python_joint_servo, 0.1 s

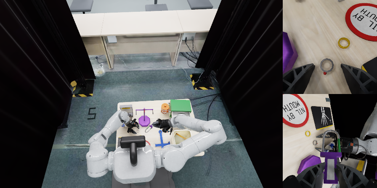R joints 29 -24 -75 -109 -32 -29 -21, 333 -157 200, 16 81 -57, 24 53 81, 22. L joints 53 -72 -33 -60 15 -7 -75, 356 -4 16, -28 -50 -82, -87 49 0, 47. Camera -155 -43 1414, 56 -1 -83, -5 -100 -2
right.servo_j([0.509, -0.412, -1.314, -1.896, -0.555, -0.509, -0.371])
right.gripper.move(0.022)
left.servo_j([0.918, -1.248, -0.577, -1.048, 0.253, -0.117, -1.302])
left.gripper.move(0.047)

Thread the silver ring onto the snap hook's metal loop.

right.gripper.move(0.000)
left.servo_j([0.917, -1.254, -0.565, -1.035, 0.252, -0.121, -1.289])
